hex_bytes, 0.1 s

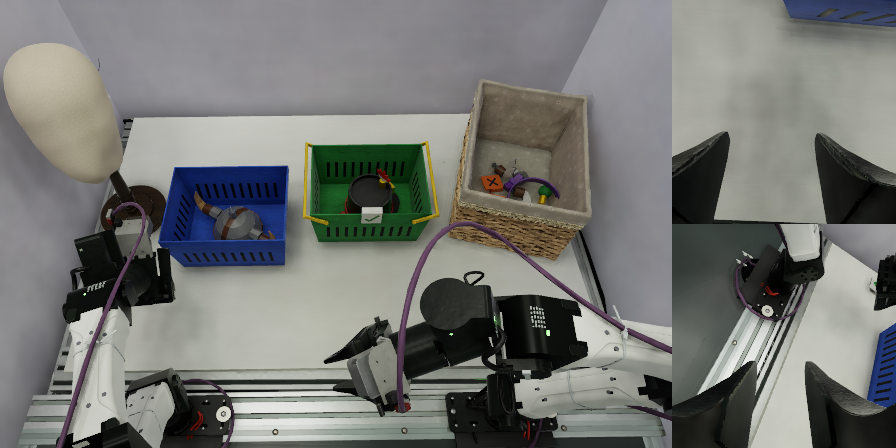R -2 623 157, -91 35 -23, -36 -39 85, 34. L -358 838 380, -3 78 63, 100 -3 8, 60. Camera 941, 0 85 53, 100 0 0

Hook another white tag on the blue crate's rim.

800800800800800800A4F7D976B8187F77A67F05E5
